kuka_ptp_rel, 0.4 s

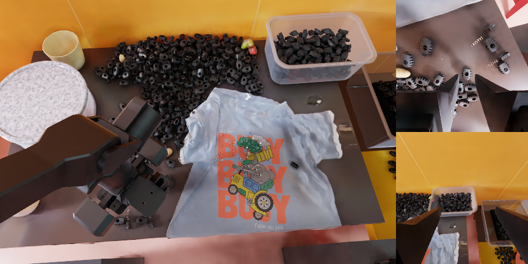R joints -1 69 75 -44 0 1, 355 -314 295, 78 0 -62, -2 -100 -2, 86. L joints -34 87 47 -50 0 94, 192 180 27, 0 0 -100, -79 62 0, 25. Camera 65 55 564, 42 -3 -91, -6 -100 0

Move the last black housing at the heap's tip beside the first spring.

L: PTP_REL {A1 -0.21, A2 1.36, A3 -1.37, A4 2.75, A5 0.01, A6 -0.26}
L: GRIP(24.0)
